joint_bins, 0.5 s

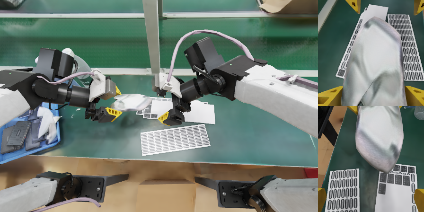R joints 32 96 70 -37 -44 -50, 260 3 168, -11 77 -63, 99 9 -6, 93. L joints -7 79 54 -46 49 63, 259 143 170, 12 -77 -62, -98 -18 3, 61. Camera 70 -4 579, 41 3 -91, 3 -100 -2

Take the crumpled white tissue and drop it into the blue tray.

102 123 130 94 116 89 254 233 101 83 110 135 173 55
